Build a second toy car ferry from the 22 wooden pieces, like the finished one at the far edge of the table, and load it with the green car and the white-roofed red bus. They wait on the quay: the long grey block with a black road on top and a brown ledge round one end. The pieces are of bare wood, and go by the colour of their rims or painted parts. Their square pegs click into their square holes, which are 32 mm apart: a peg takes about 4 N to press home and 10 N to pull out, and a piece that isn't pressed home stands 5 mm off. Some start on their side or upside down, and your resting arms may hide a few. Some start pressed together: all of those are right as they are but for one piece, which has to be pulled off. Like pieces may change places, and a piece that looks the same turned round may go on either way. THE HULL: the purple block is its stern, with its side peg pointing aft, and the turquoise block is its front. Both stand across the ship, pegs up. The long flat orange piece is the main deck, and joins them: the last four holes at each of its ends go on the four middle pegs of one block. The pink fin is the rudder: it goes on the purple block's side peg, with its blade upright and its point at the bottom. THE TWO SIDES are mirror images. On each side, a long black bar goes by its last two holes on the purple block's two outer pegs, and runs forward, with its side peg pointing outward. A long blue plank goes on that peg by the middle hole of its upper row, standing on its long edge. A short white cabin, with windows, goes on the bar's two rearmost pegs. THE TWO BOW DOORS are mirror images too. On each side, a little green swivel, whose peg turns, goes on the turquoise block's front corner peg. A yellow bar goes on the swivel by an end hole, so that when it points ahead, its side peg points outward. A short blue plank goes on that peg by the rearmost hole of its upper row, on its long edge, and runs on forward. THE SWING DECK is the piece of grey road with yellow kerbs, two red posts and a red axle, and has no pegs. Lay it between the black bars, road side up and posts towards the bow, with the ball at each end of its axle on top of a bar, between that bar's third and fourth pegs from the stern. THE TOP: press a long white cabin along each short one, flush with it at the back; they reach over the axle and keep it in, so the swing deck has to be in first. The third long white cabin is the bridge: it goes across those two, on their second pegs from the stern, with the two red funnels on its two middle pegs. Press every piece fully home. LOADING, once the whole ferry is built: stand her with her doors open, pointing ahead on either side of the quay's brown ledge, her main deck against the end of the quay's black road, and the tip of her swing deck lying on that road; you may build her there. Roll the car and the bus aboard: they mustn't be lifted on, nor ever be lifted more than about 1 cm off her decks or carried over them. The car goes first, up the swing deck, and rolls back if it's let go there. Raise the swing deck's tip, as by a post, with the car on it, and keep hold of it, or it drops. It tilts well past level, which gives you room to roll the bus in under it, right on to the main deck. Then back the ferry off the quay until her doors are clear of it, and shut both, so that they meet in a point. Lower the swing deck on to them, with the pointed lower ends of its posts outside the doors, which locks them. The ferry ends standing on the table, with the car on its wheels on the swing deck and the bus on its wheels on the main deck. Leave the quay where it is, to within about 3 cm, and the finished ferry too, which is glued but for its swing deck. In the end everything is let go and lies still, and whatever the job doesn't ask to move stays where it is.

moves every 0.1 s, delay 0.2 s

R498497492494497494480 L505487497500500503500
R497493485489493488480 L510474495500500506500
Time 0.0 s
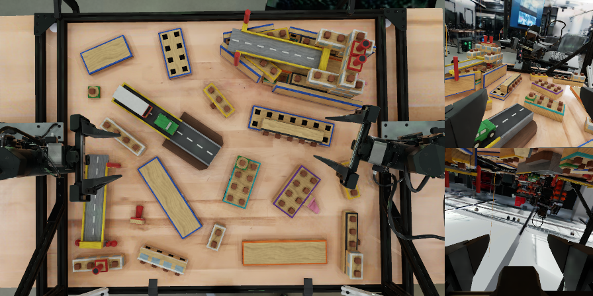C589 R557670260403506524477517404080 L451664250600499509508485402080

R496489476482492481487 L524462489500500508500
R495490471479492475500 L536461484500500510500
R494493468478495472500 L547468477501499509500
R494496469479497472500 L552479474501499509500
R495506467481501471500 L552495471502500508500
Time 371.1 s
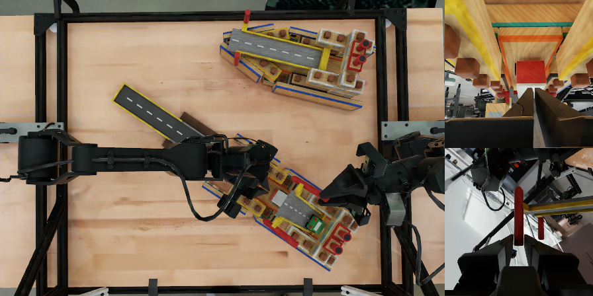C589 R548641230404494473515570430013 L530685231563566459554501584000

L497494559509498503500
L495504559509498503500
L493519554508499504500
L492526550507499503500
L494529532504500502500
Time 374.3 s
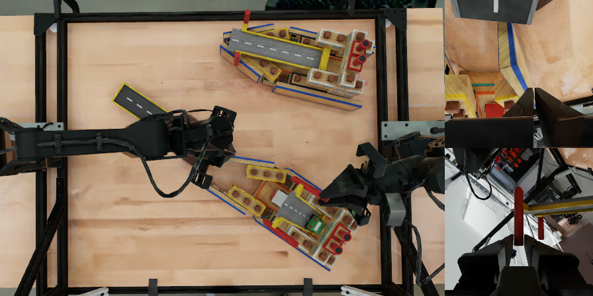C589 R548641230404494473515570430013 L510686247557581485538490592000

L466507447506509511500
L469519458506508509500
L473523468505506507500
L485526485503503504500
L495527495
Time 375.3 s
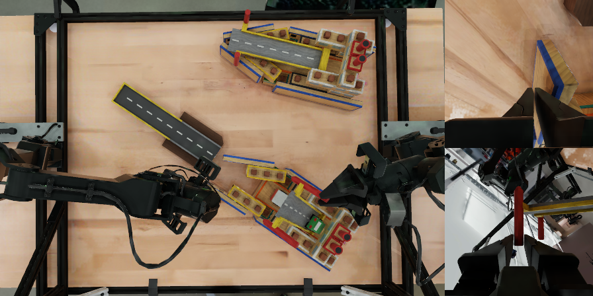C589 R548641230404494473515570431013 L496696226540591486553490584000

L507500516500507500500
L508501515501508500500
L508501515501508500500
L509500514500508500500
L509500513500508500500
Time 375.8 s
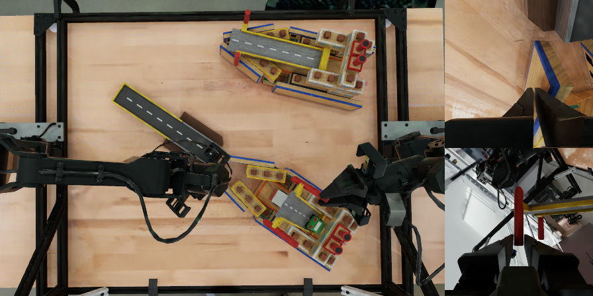C589 R548641230404494473515570431013 L500696233538591481564489576000

L508500510500506500500
L506500507500504500500
L503500503
L500502501
hold
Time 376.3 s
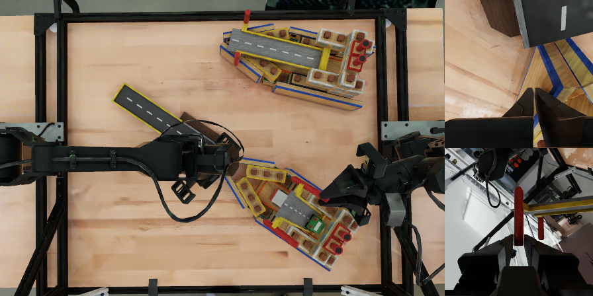C589 R548641230404494473515570431013 L503696238536591477570490571000

hold
R496502503498500498490 L492495496
R491504507496500495490 L484491493
R486506510494500492490 L480475495504508496540
R484507511494500491490 L480464500508515491540
R482511512493500490490 L477462506514523486540
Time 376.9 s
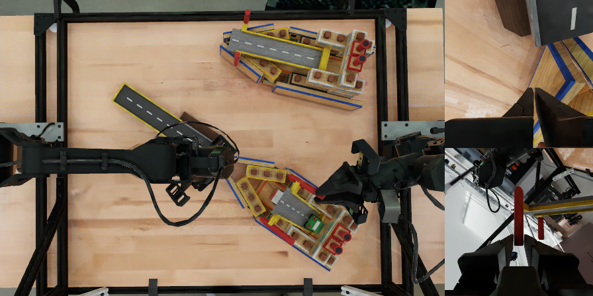C589 R545643232404499474519566427013 L498692235536590477572489568009

R480513513492500489490 L474465509517527485540
R479515515491500488490 L472469510519530484537
R479517515491499487490 L471470510520529484523
R479520515491499486490 L470474509522528484508
R479522514491499486490 L469476510522528485500
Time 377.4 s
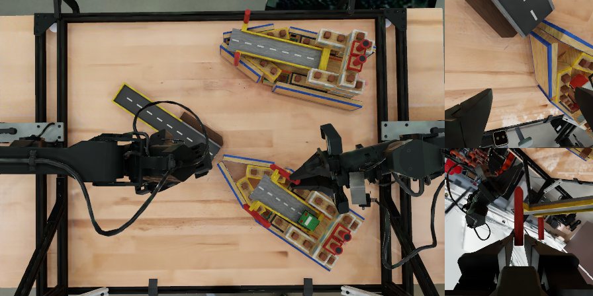C589 R534650239405516473531550419013 L485674239549585482587455521078

R480522513490500486490 L468480510523527486500
R482523512490500486490 L469482509524527485500
R484523511491500487490 L469486508525526486500
R486523510492499488490 L469488509526525486500
R488521509492500490490 L469491509527524487500
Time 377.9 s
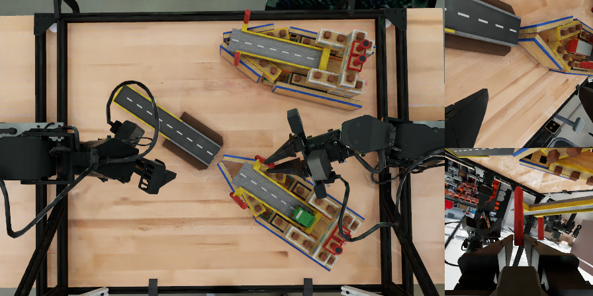C589 R525662245411534469541527413013 L470664243562578488568439460079

R489520507493500490490 L469493509527524487500
R492517506494500492490 L471496509528523488500
R493513505495500493490 L472498509529522488500
R497508503497500496490 L473501507530521488500
R499502501 L474503508531520489500
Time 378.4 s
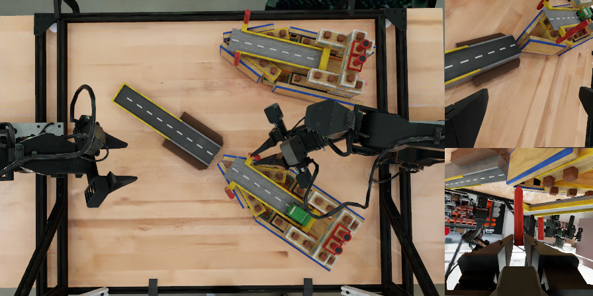C589 R520671248418544464544510411013 L455661247573568494529460413079

L479504507528517491500
L483505506524514493500
L491503503513507496500
L497501501504502499500
hold
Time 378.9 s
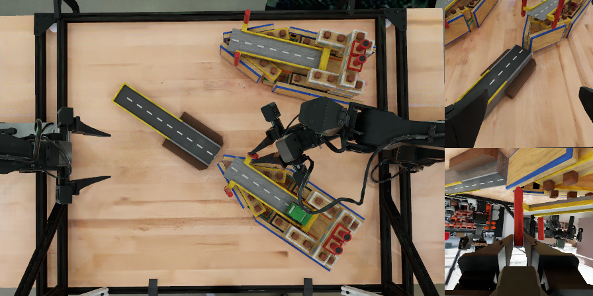C589 R520672248418545464544509411013 L445662250582558499500500400079

hold
hold
hold
R500502501
R498503501499500499490
R498505501499500498490
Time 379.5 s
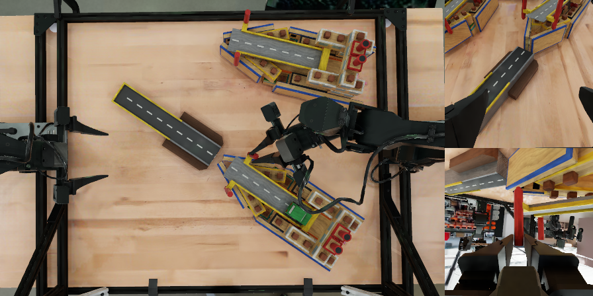C589 R520672248418545464544509411013 L445662250582558500501499400079

R498504501499500498490
R499504501498500498490
R498504501499500498490
R498505501499500498490
R499504501499500498490
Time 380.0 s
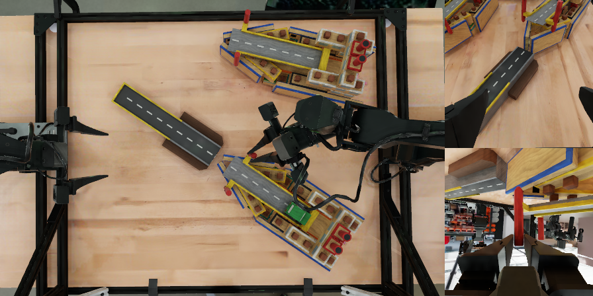C589 R519674249420546463544505411013 L445661250582558500501499400079

R499503502499500498490
R498503501499500498490
R498504501498500498490
R498504501
R499504501499500498490
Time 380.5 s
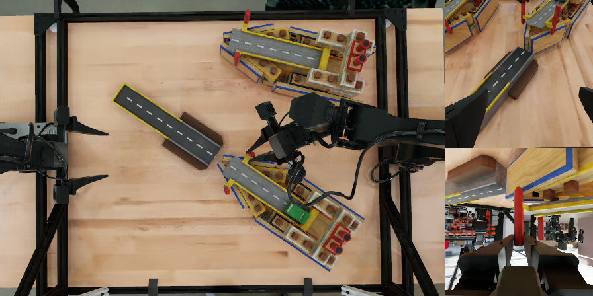C589 R519676249421549462545502411013 L445661250582558500501499400079

R499505501
R498504502499500498490
R498504501498500498490
hold
hold
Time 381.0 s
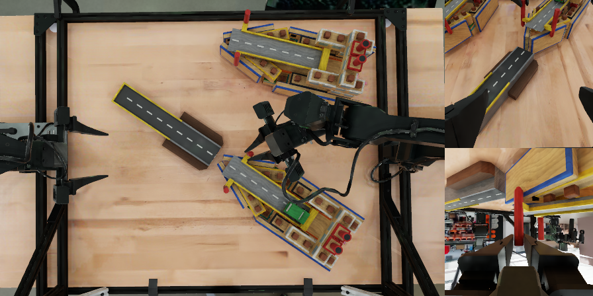C589 R518678249423550460545498411013 L445661250582558500501499400079

hold
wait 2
R500500500500500500522
R500500500500500500522
R500500501500500500519
hold
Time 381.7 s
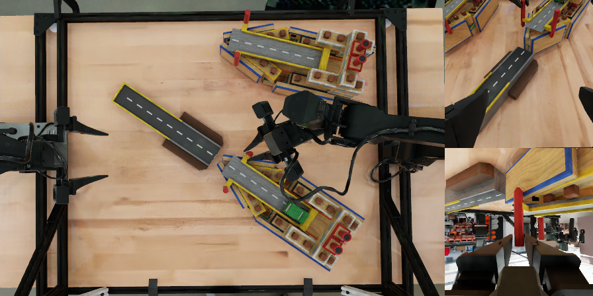C589 R518678250423550460545498411031 L445662250582558500501499400079

hold
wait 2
R510494503
R520489509
R530480505502504500540
R535475498503507501540
